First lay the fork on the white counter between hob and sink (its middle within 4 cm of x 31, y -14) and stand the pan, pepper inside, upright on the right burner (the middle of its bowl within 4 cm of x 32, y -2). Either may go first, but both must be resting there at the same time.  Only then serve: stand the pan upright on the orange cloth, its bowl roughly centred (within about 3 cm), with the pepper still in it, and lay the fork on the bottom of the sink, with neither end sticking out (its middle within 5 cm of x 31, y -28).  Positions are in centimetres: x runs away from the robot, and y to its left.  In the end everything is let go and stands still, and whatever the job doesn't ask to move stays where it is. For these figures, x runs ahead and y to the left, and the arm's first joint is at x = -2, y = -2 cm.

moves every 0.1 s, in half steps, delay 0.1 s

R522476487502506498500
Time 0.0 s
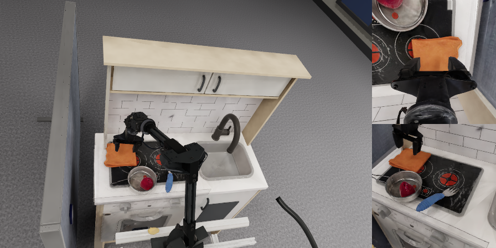C547 R501705394490599493402489483052

R547454472502510496500
R563458466504514496500
R573470465506518496500
R567486465502516496500
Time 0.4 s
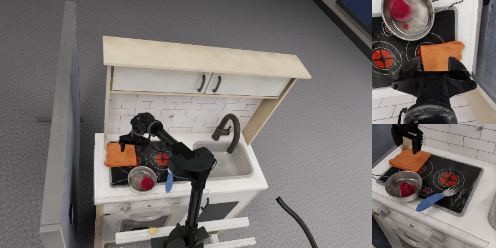C547 R508699389491599495401490490052

R565492467504516496494
R569496465506518494494
R567498465504516494500
R567498465504516494500
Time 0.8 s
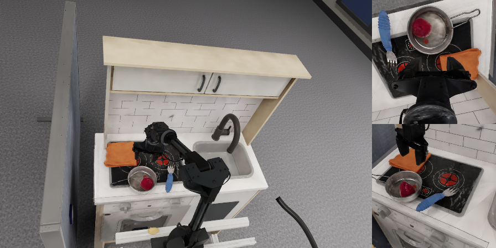C547 R520698382493600497400493501046

R571500461504518494500
R567498463504516496500
R561508468504516496495
R555516470502514494495
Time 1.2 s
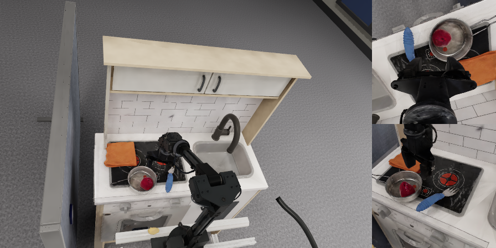C547 R531698375495600500401495512045

R549518472500512494500
R539514476502510496500
R527508483500506498500
R518512487
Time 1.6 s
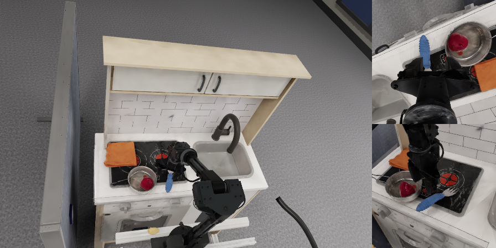C547 R539701371498600501402497520042

R512520490
R512520490
R510520490498502498500
R510520490
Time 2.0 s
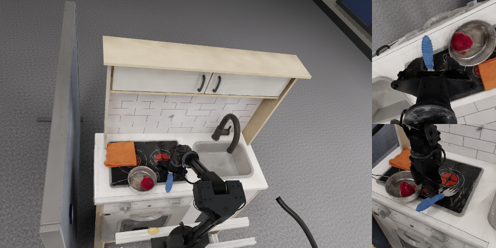C547 R540703372497600505402496521042

R512520488
R510520490
R510518490
R508514488
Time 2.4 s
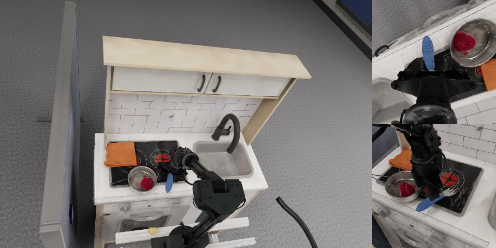C547 R541705371497600506403496522042

R508510490
R508508492
R506508490
R508508490
R508508490
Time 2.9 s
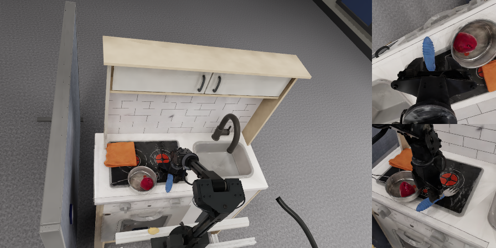C547 R541706371497600505403496522042

R506506494
R502502498
hold
hold
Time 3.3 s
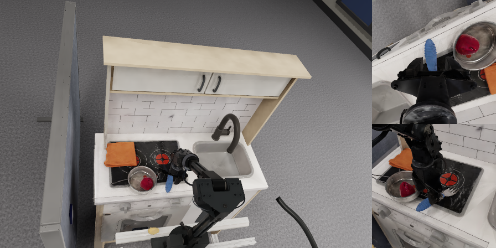C547 R542707370498600504403497522042

hold
R502512498
R502520500
R502520498
R500512498
R500510498
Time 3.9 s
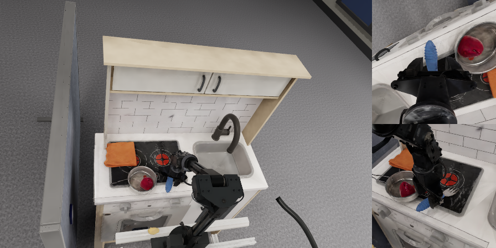C547 R542710370498600504402497522042

R500512500
R502514500
R502516500
R502514500
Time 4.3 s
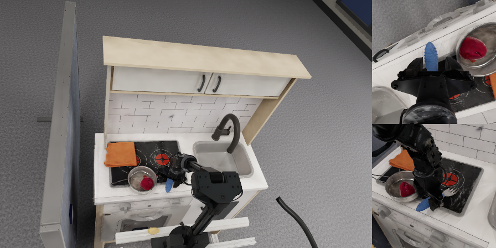C547 R542713370498600504402497522042

R500506500
hold
hold
hold
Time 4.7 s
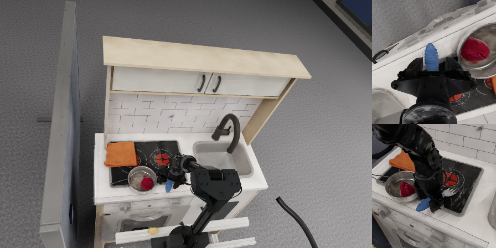C547 R542714370498600504402497522042

R500500502500500498460
R500500500500500498460
R500500500500502500473
R498500500500500500477
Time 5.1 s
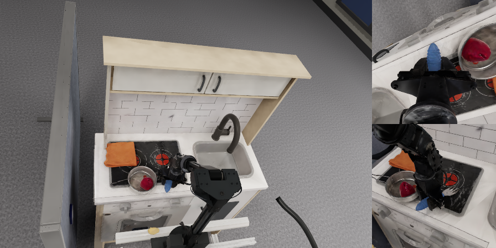C547 R542714370499600504402498521024

R500500500500500500477
R500500500500500500477
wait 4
R508462510502496500490
R519424519504492500490
R535444537512486500490
R548474560522480499490
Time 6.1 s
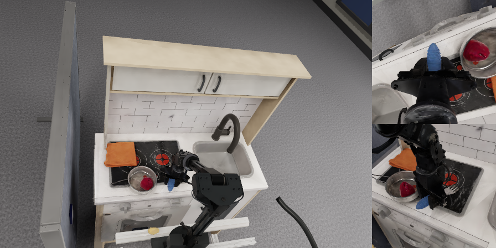C547 R545708370500600501401499515024

R548494550516484499490
R550500550514486501490
R554506554514482501490
R548506548512486502490
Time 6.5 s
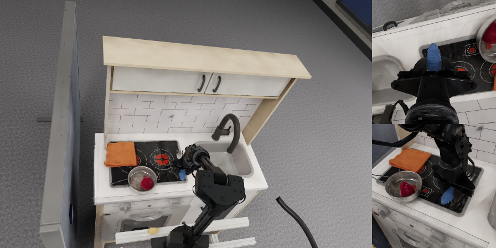C547 R555706382498599514400499496024

R546514544512488502490
R542522540512486502490
R537524535508490502490
R531518529508492502490
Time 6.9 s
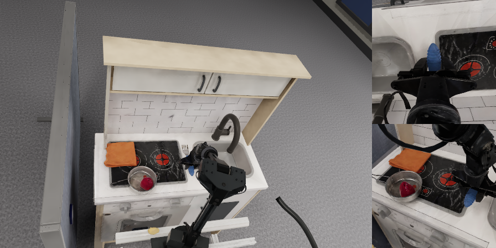C547 R562710389496598520401499485024

R521520519506498500490
R512520512
R504518508
R504514508502500502490
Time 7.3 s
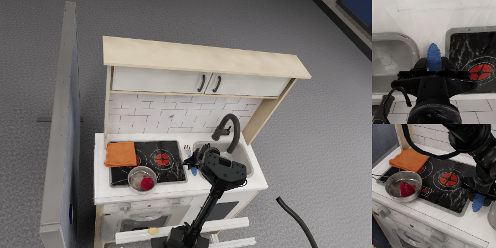C547 R565715391495597522401499483024

R504512506
R506512508
R506512508
R504510508502500500490
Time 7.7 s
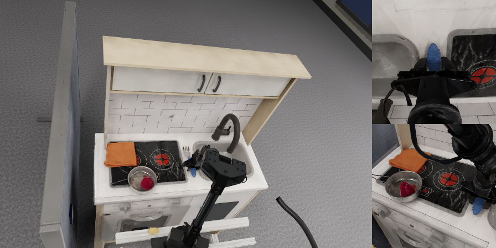C547 R565717392494597522402498482024

R504504506502498500515
R504500506504500500515
R504500504502502500512
R504498504
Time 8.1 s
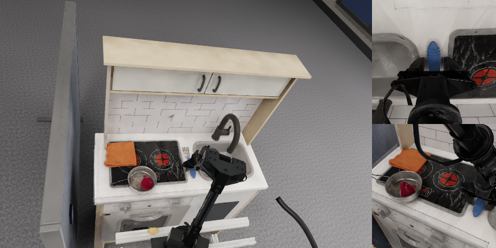C547 R565718392494597524402499481037

R504500502
R504500502
R502498504
hold
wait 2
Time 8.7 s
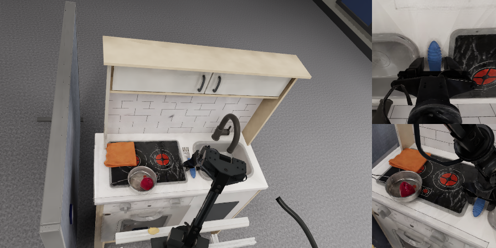C547 R566718393494597524402499482037

hold
R500456500
R500412502
R490390500502502498500
R482380501506504496500
R458420490502508496500
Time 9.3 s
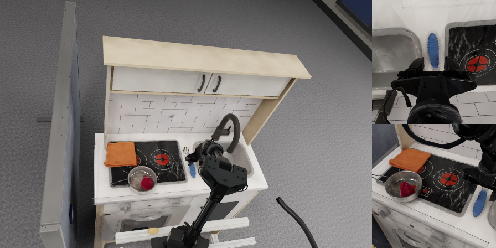C547 R565703391494598520401497486037

R435458485500512496500
R423480479494508498500
R421486477494508498500
R423494471494510496500
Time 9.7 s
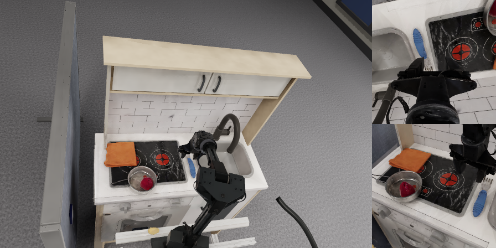C547 R555696390497598520400497498037

R421498469492508498500
R421496471492508498500
R423498469492508498500
R423498469494508498500
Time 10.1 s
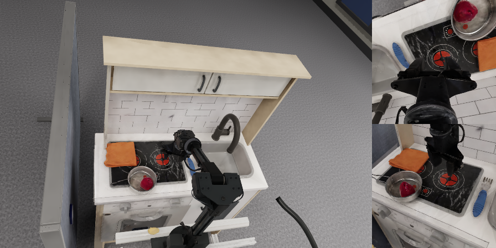C547 R538697385498599513401497512037

R423496471494510498495
R423498471492510500495
R425498473494510500500
R425504473494510500500
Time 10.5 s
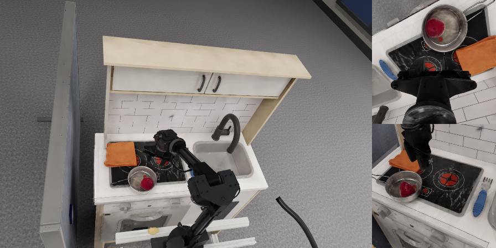C547 R526696380499600509403497523033

R431510475492508500500
R441512476492506500500
R453508480494506500500
R471506485
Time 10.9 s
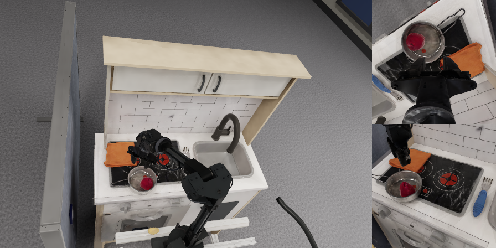C547 R514698376498600505405497531033

R482512491
R486520493
R488522490498500500500
R490518492
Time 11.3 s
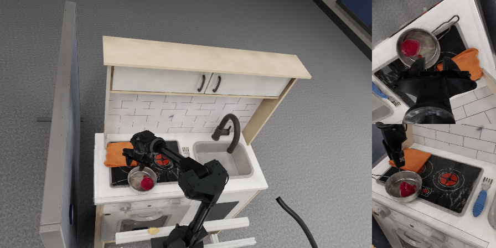C547 R511700375499600503405498532033

R492516492
R492516492500502500500
R492516492
R492516490
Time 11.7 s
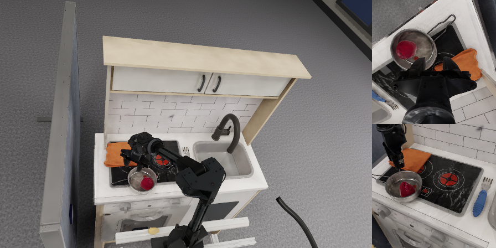C547 R509702375498600504406497533033

R496512490
R498506490
R498506492
R498504492
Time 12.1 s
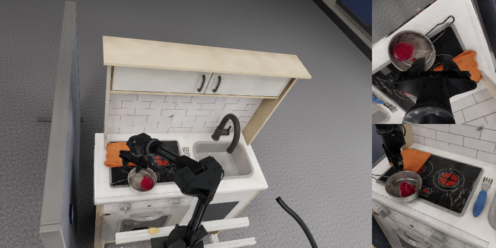C547 R509704375498600504406497533033

R498504492
R498504492
R500502494
hold
hold
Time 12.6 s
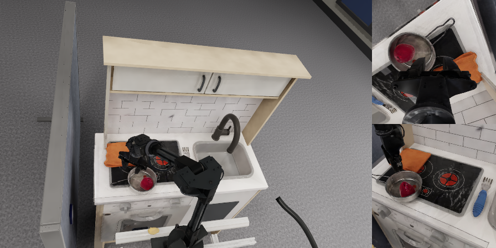C547 R508704374498600503406497533033

hold
R500516498
R500530498
R502534498498498498500
R502520500
R502516500
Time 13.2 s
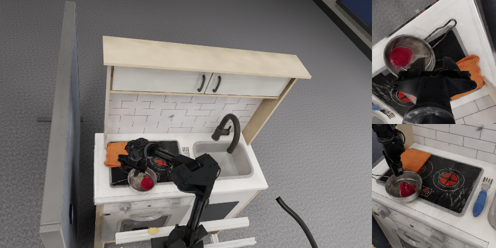C547 R508709374498600503406497533033

R500516502
R500516500
R500514500
R502518498
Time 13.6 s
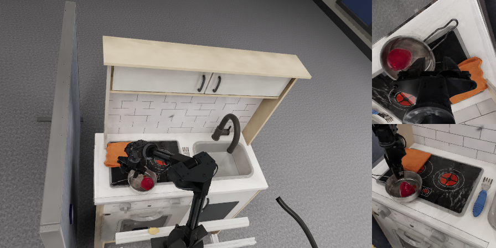C547 R508712374498600503406497533033

R502518500
R502512500
R502506500498498500467
R502502500500498500467
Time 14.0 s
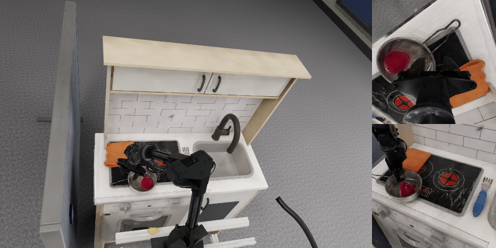C547 R508714374498600503406498533018

R502502500500498500482
R502500500500498500493
R502500502500500500493
R500502502500500500493
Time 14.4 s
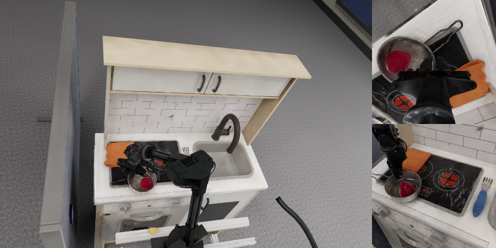C547 R508714374498600503405498532008

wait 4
R504460506500496500493
R506420510500492500493
R519432527500480500493
R524446555506470506493
R538474561504470504493
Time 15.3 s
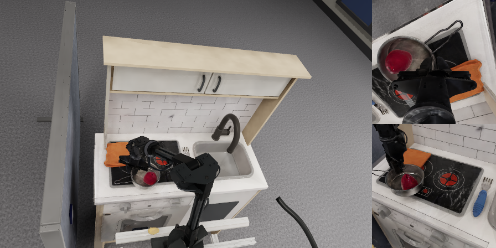C547 R512707377501600500401501515008

R540486560502470504493
R542494558502470502493
R544498556500468502493
R527498533500484500493
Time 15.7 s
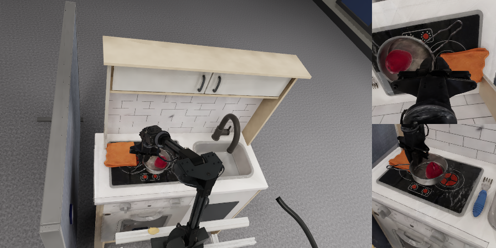C547 R518705387498600502400499491008

R521508527502492500493
R521516527500484500493
R521520527500484500493
R519514525502490502493
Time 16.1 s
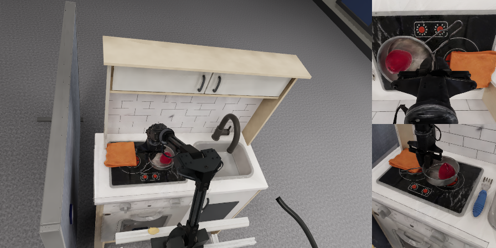C547 R523709391499600500402499479008

R509510518
R502508512
R500508508
R498508506
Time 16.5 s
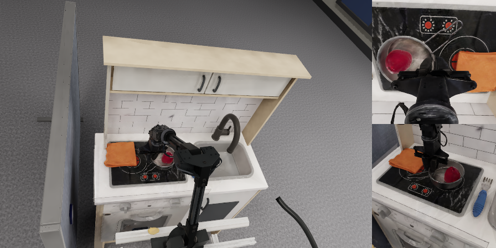C547 R524713393499600500403499476008

R500508506
R500510504
R500508504
R500504504
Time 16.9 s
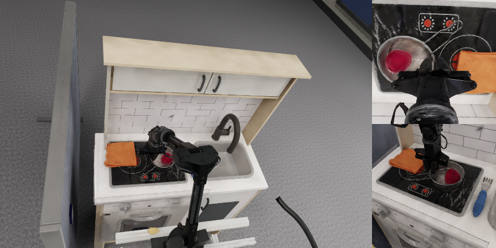C547 R524714394499600501403499476008

R500500506
R500500504
R500500504
R500500504
R500502506
R500500504
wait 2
R500502500500500500525
R500502502500500500525
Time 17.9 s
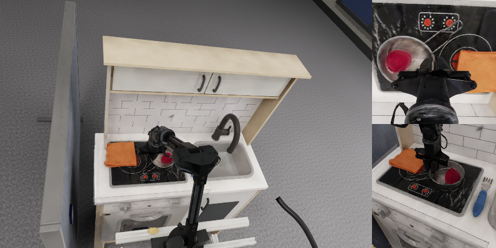C547 R524715395498600502403498475014

R502500498498502498518
R500494498
R500492500
R500496500
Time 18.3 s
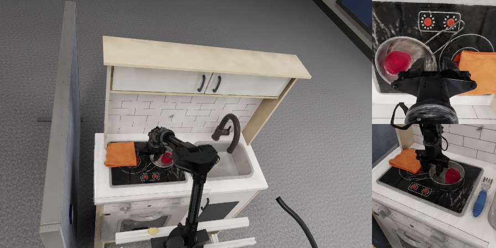C547 R524716394498600501403499476031

R500496502
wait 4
R498460500
R498418500
R512402504506500502500
R526400507510500504500
R552442502512504504500
